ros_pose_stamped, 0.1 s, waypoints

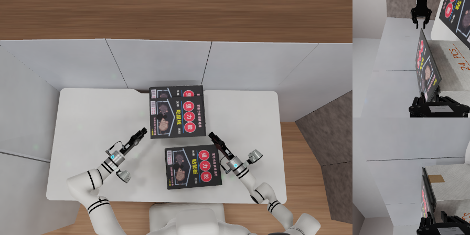R 405 -99 216, 79 61 0, 0 0 -100, 26. L 424 202 241, 72 -68 -8, -7 5 -100, 25. Camera 184 62 1372, 26 0 -97, -2 -100 0
right_pose: {position: {x: 0.4051, y: -0.0991, z: 0.2161}, orientation: {x: -0.636, y: 0.311, z: -0.311, w: 0.634}}
right_gripper: {position: 0.0260}
left_pose: {position: {x: 0.4245, y: 0.2022, z: 0.2410}, orientation: {x: -0.295, y: 0.674, z: -0.623, w: 0.265}}
left_gripper: {position: 0.0251}

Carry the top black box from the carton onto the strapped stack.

right_pose: {position: {x: 0.4058, y: -0.0987, z: 0.2168}, orientation: {x: -0.636, y: 0.311, z: -0.311, w: 0.634}}
right_gripper: {position: 0.0262}
left_pose: {position: {x: 0.3966, y: 0.2053, z: 0.2199}, orientation: {x: -0.270, y: 0.657, z: -0.653, w: 0.261}}
left_gripper: {position: 0.0261}
